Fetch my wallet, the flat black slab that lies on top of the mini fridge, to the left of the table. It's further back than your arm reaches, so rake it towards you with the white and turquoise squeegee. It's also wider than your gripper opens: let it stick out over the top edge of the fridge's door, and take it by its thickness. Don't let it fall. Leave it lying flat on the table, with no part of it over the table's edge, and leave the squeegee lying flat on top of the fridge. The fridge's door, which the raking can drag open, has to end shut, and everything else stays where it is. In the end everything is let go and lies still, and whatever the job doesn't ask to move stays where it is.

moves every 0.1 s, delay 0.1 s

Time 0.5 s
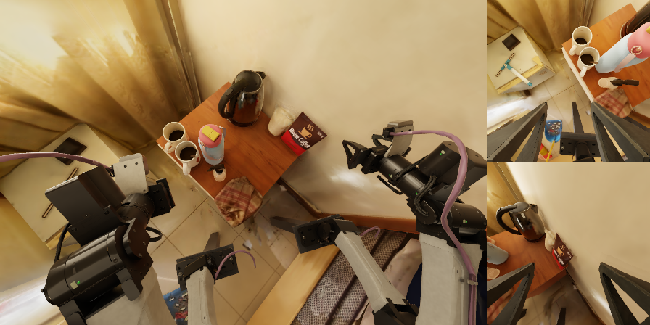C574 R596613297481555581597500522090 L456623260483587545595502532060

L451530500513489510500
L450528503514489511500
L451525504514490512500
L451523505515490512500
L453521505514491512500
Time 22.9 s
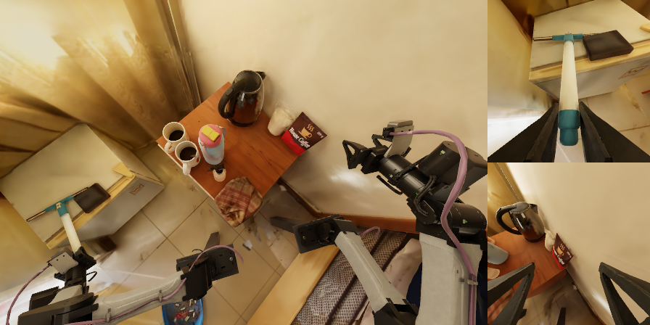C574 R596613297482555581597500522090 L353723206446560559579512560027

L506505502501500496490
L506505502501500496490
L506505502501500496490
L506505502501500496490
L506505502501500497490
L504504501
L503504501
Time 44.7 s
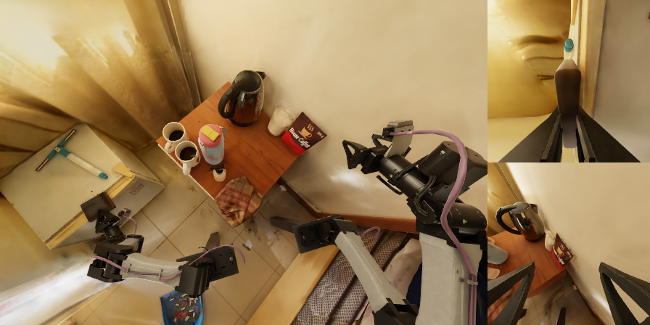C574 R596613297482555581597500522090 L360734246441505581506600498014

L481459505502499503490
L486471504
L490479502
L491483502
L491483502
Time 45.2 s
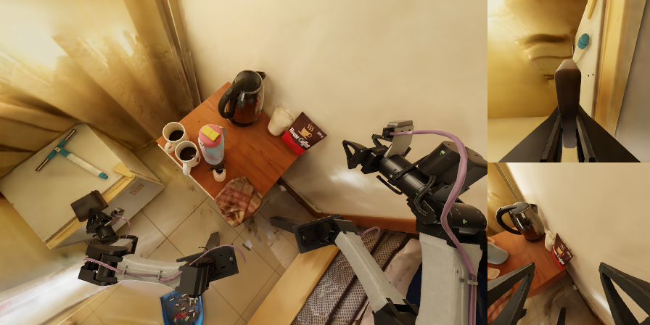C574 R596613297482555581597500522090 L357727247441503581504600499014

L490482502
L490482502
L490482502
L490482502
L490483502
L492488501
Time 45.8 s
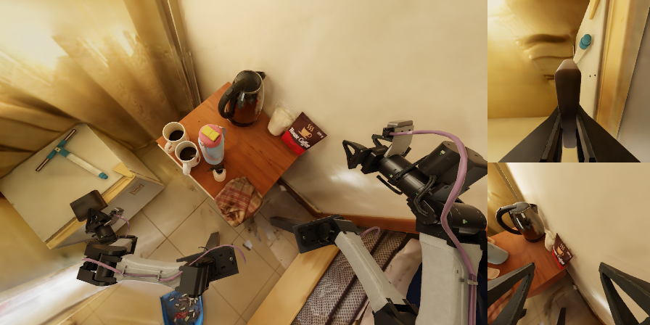C574 R596613297482555581597500522090 L357725247441502581503600500014

L496495499
L500503499
L501506499
L501505499
L501505499
L501505499
L501505499
L501504499
L501504499
L501504499
L501504499
L501504499
L501504499
L501504499
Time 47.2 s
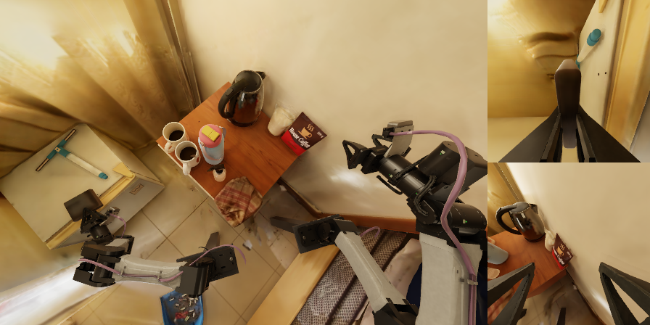C574 R596613297482555581597500522090 L355722247441501581502600500014

L501504499
L505498501499500498490
L509493502497499497490
L514483504495499497490
L514471507494499499490
L515463508493499500490
L517462507492498500490
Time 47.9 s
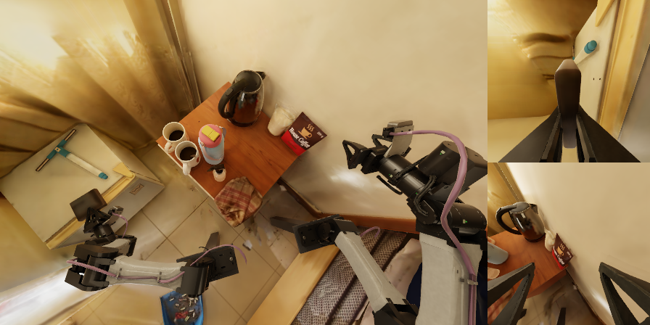C574 R596613297482555581597500522090 L361718248440510579512599496014

L521463507490498498490
L523464507489497497490
L525464508488497496490
L527463507488497496490
L528466505488497495490
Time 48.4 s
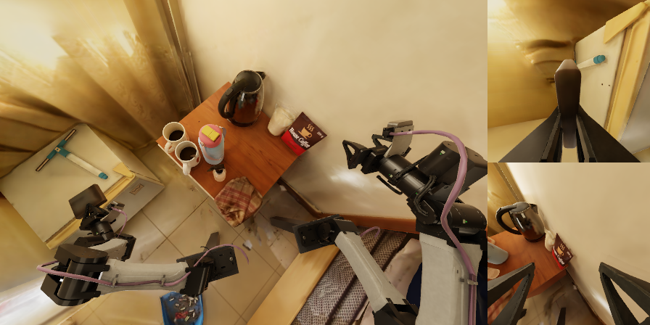C574 R596613297482555581597500522090 L371701252439523576518597486014

L530469503488497494490
L531472502488498493490
L533474501488498492490
L534477500489498491490
L535479499489498491490
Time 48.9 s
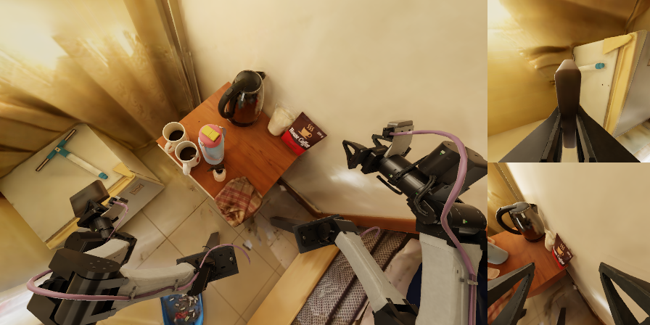C574 R596613297482555581597500522090 L384684254439536571526593475014

L536483497489498490490
L537485496488498489490
L537487495489499489490
L538489494489499489490
L539492493489499489490
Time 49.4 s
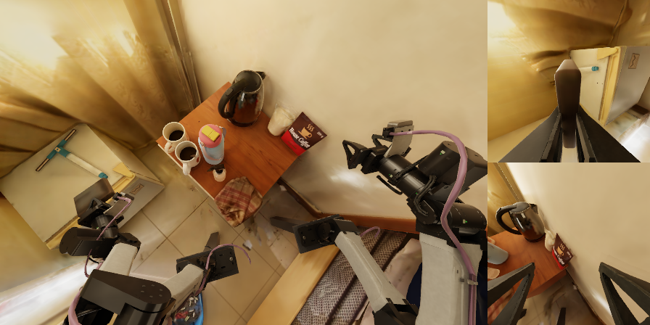C574 R596613297482555581597500522090 L397669255440546565533589467014

L539494492489499488490
L538494493489499488490
L537494492490499488490
L538494492490499487490
L536491492490498487490
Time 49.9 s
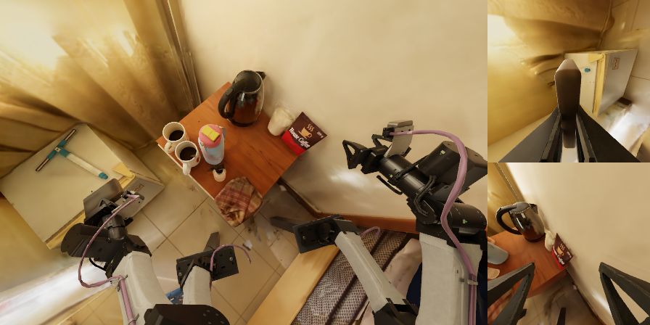C574 R596613297482555581597500522090 L411660254443557560539582459014

L536488494490499488490
L534483495491499489490
L536481496491500490490
L539481495491501490490
L543481496490503490490
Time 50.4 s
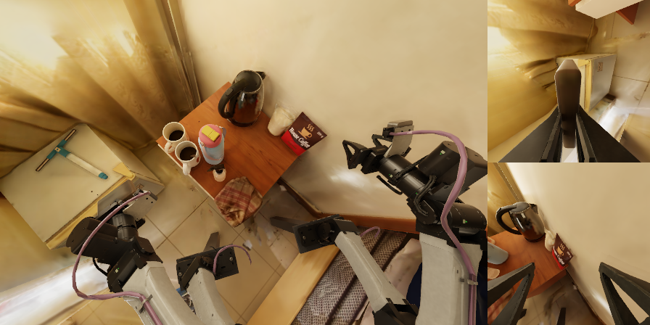C574 R596613297482555581597500522090 L425651253450567555546574451014

L546481496490505490490
L553480497489509491490
L558480498489512491490
L566481500488518492490
L570482501488521492490
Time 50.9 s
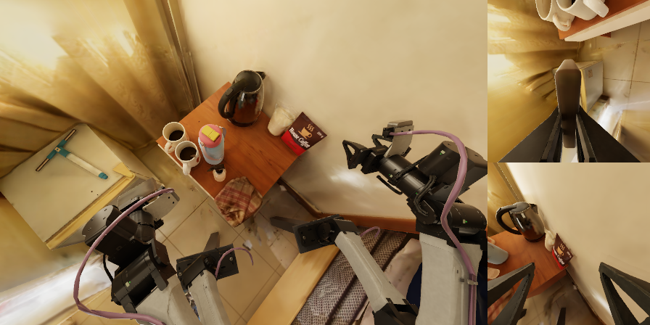C574 R596613297482555581597500522090 L446641255462575554543567439014

L571485502489524493490
L569487502489525495490
L565489502491526496490
L563490502492526497490
L562491503495525497490
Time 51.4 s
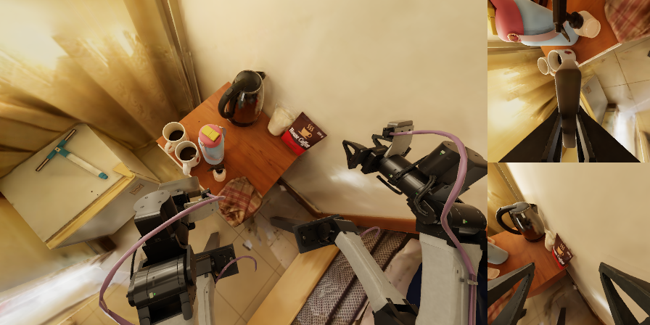C574 R596613297482555581597500522090 L475633258487581557518558421014

L563492503496526498490
L563493504499526498490
L564493505501526498490
L566497508504527498490
L569498513507527497490
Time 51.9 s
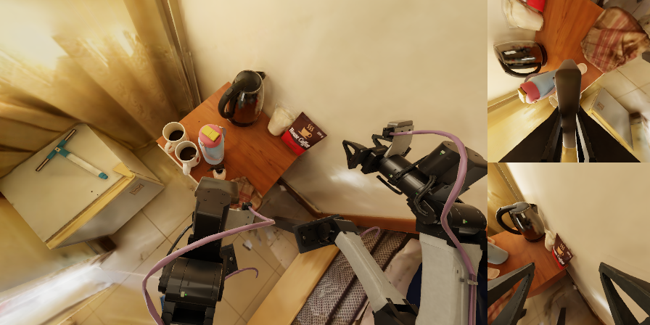C574 R596613297482555581597500522090 L502631258512582556486557419014

L562505523510523496490
L555515531510518496490
L541523539510511496490
L535523544511508495490
L528523547512505495490
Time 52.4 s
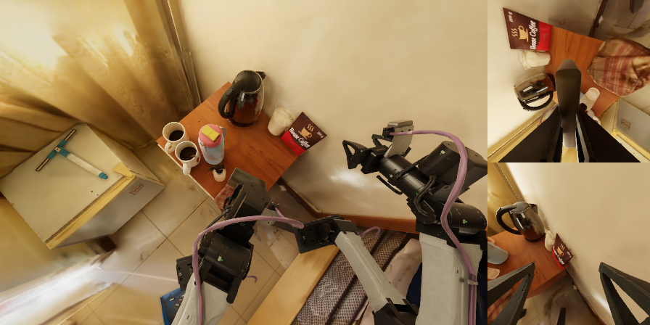C574 R596613297482555581597500522090 L522639265527579555467561428014

L524519548513503494490
L522519549513502493490
L520520550513501493490
L518521550513501493490
L517520550513500494490
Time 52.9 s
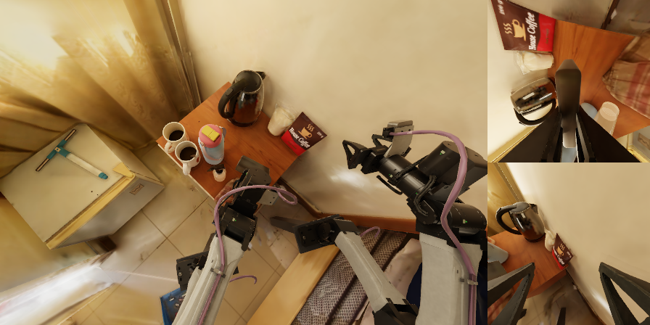C574 R596613297482555581597500522090 L528653279529573561469568433014

L517520550513500494490
L517519550514500494490
L515521547513500494490
L514521545513500494490
L512518537511500495490
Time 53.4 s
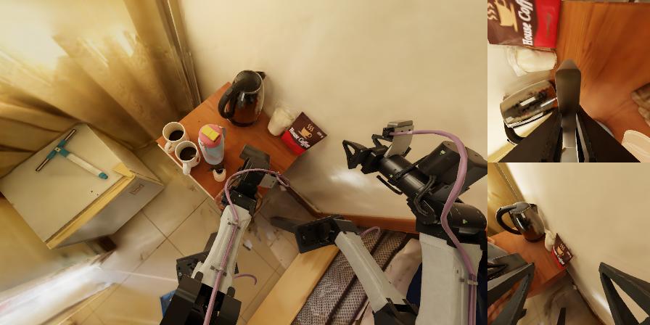C574 R596613297482555581597500522090 L533666294531567568474574438014

L510516530510500495490
L508511523509501496490
L506509519507501497490
L504511514505501498490
L503514511504501498490
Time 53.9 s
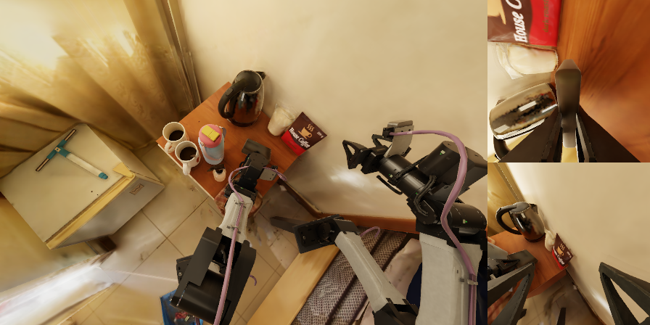C574 R596613297482555581597500522090 L535673302532562572476579443014

L503515510503501499490
L502516508
L501512507
L501507506
L500504505
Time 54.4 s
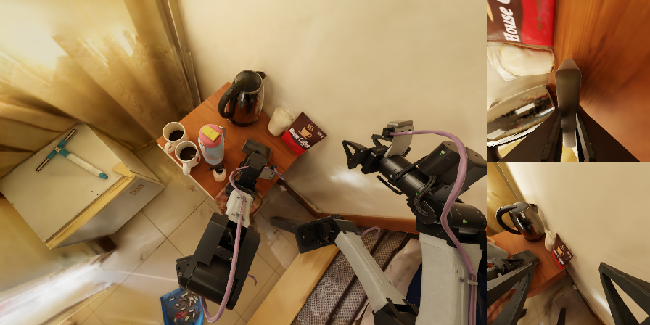C574 R596613297482555581597500522090 L536678303532560573477580444014

L500504504
L500505504
L500506503
L500506503
L500506503
L500506503
L499506503
L500505502
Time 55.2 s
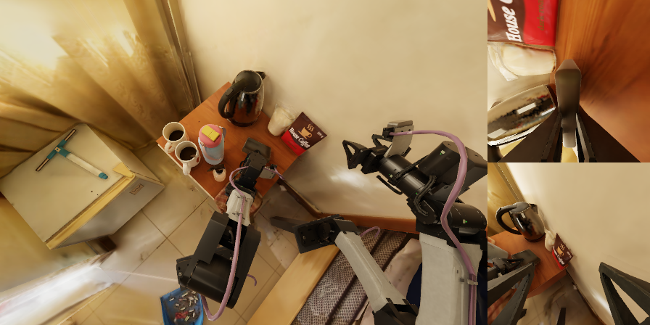C574 R596613297482555581597500522090 L536677304533559574477580445014

L500504502
L500504502
L500504502
L500504502
L500505501
L500505501
L500505501
L500505501
L500505501
L500504501
L501502501
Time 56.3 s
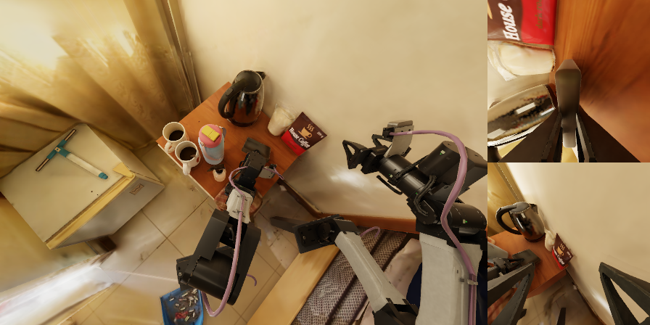C574 R596613297482555581597500522090 L536678304532559574477581445014

hold
hold
hold
L501501500500501499540
L501501500500500499540
L501502500500500499540
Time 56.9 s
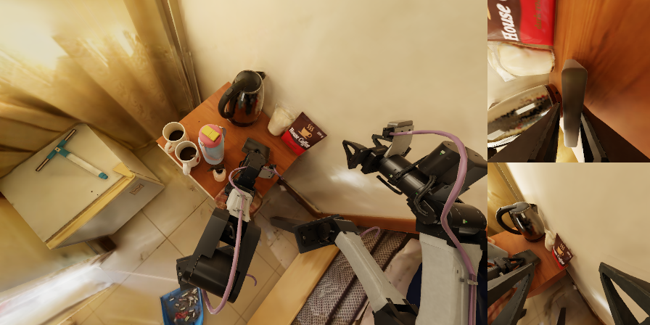C574 R596613297482555581597500522090 L536678305533559574477581446038

L500504499499500500536
L500505498499500500530
L500505498498500500513
L500505498
L499506497
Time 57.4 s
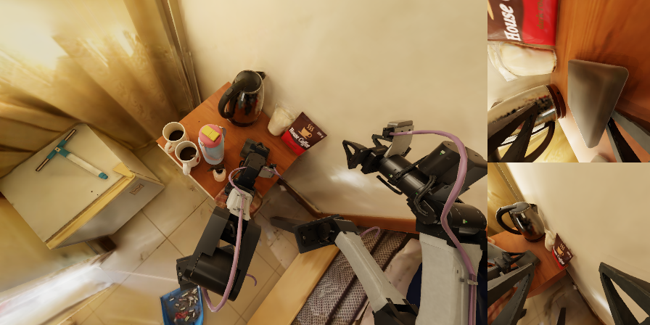C574 R596613297482555581597500522090 L536678305534558574477582447088

L498505493
L496504489
L493503484
L493499483
L493490484
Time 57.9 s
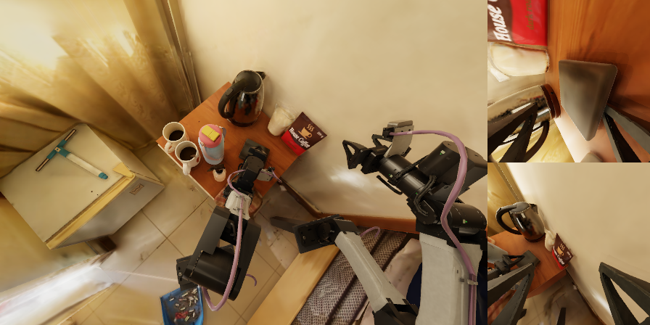C574 R596613297482555581597500522090 L535682302533560573477580445088

L493487483
L492477482500500500500
L491470480498500501500
L490462477494500502500
L488463471491500504500
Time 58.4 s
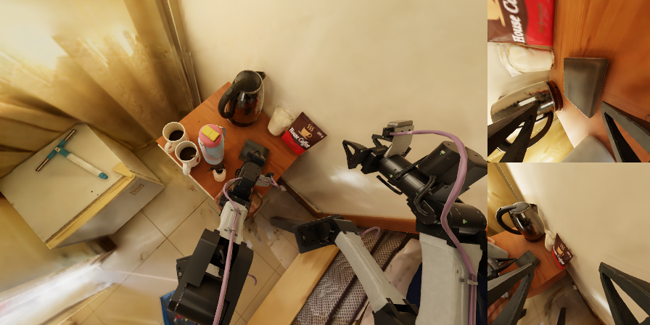C574 R596613297482555581597500522090 L532673296534558574478582447088

L487473469488500505500
L487479471487500506500
L489487476487500506500
L491491478488500505500
L493498483490500504500
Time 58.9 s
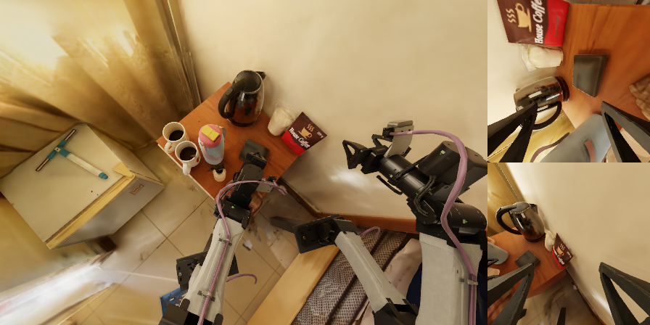C574 R596613297482555581597500522090 L529659289532562571476578443088

L495501488493500503500
L496501492495500502500
L498498495497500501500
L498496496
L499495497
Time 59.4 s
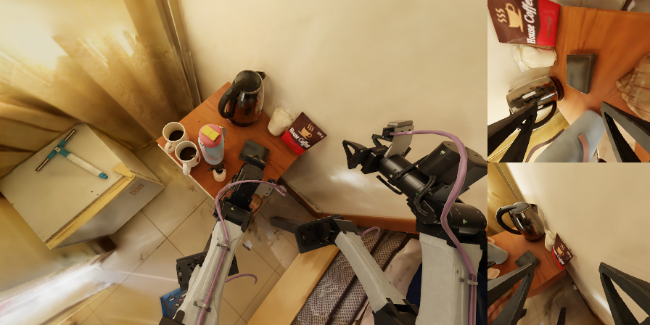C574 R596613297482555581597500522090 L528660286531567567474574438088

L499495497
L499495497
L499495497
L499495497
L499495497
L499495497
L500494498
L500495500
L500497500
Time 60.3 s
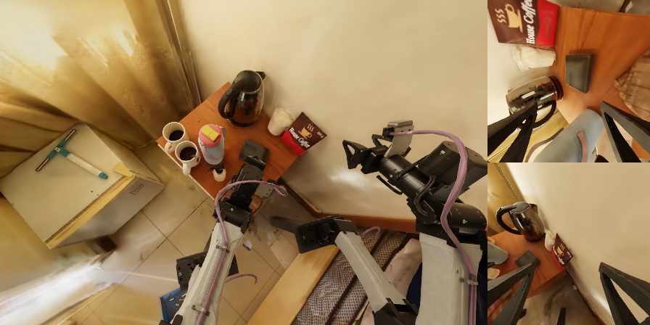C574 R596613297482555581597500522090 L528659285531568567473573437088

hold
hold
hold
hold
hold
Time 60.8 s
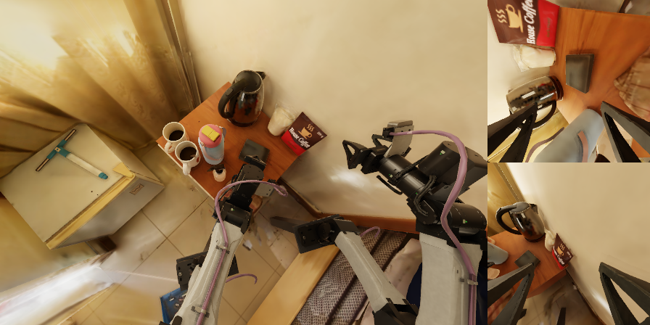C574 R596613297482555581597500522090 L528659285531568566473573437088

hold
hold
hold
hold
hold
